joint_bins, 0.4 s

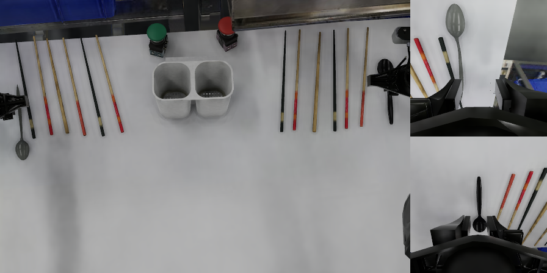R joints -13 139 -118 4 61 -15, 527 -409 66, 27 0 -96, 0 100 0, 27. L joints 7 123 -91 1 50 -1, 468 378 64, 26 6 -96, -18 98 1, 42. Camera 108 -30 1019, 31 0 -95, 1 -100 0

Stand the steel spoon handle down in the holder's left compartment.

129 133 140 129 111 128 77 123 114 159 130 111 122 125
